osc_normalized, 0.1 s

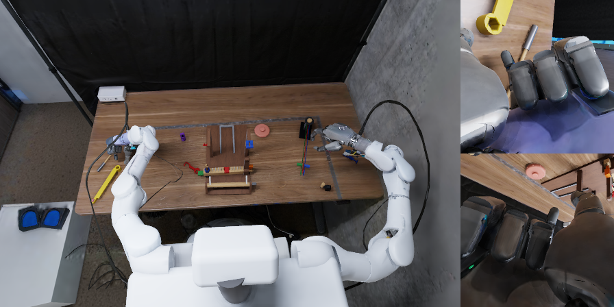R 491 -369 273, 15 39 -91, -95 -21 -25, 25, tips -60 -149 236, -57 -180 235, -27 -148 136, -6 -149 133, 15 -156 127. L 565 529 44, -58 27 -77, 44 90 -2, 40, tips -57 147 230, -56 197 230, -23 156 128, -5 159 123, 14 165 116. Camera -113 17 1304, 48 -2 -87, -4 -100 0

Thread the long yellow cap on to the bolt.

[0.000, 0.000, 0.000, 0.000, 0.000, 0.000, 0.44, 0.000, 0.000, 0.000, 0.000, 0.000, 0.000, 0.000, 0.000, 0.000, 0.000, 0.000, 0.000, 0.000, 0.000, 0.000, -0.010, 0.017, 0.002, 0.009, 0.020, 0.004, 0.07, 0.000, 0.000, 0.000, 0.000, 0.000, 0.000, 0.000, 0.000, 0.000, 0.000, 0.000, 0.000, 0.000, 0.000, 0.000]
